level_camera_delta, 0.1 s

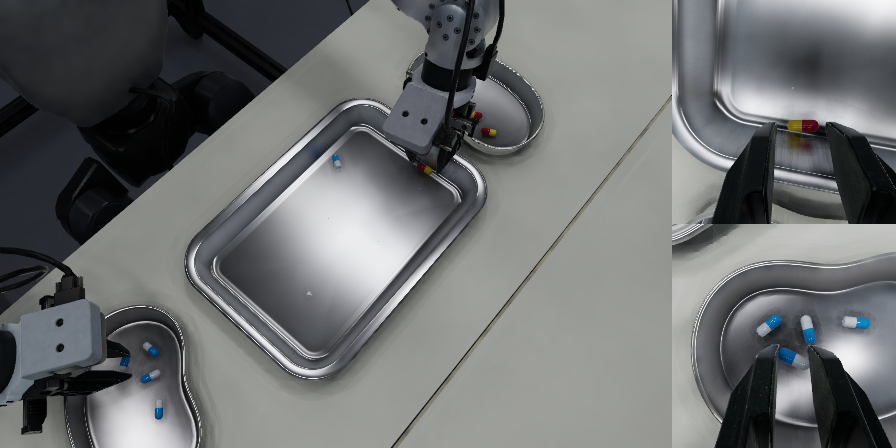R -207 517 110, 59 80 15, 22 1 -97, 17. L 96 523 338, -7 95 -30, -84 10 53, 29. Camera 549, -1 90 44, 100 1 0

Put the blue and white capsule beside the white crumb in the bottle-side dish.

R499512501500500500493 L502510501503499498501
